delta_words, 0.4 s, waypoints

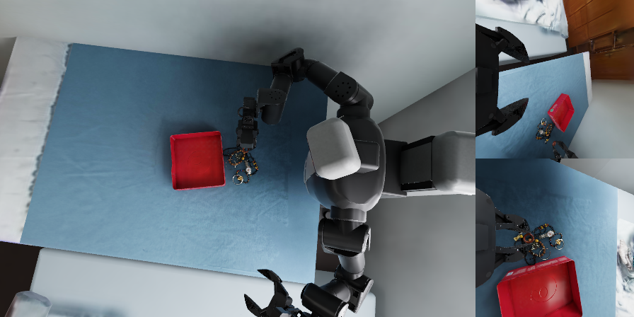R 38 1146 253, -2 92 -39, -100 1 7, 28. L 45 1021 -275, -69 60 41, 49 -3 87, 92. Camera 1253, 0 98 18, 100 0 0

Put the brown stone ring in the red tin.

R left 119 up 4 near 22 tipnear 1 ccw 1 close 12
